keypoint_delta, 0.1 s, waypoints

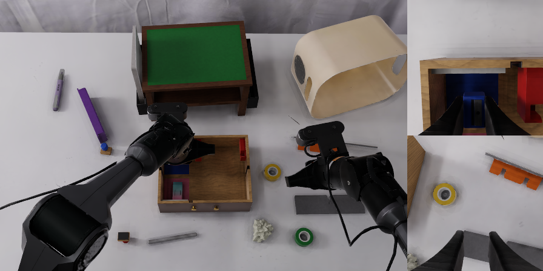R 225 835 341, -10 91 40, 97 1 23, 22. L -60 915 412, -1 97 26, 100 1 1, 18. Camera 972, 0 89 45, 100 0 0

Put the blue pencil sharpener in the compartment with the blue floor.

R500500500495500500504499502 L503511499484500500519501500
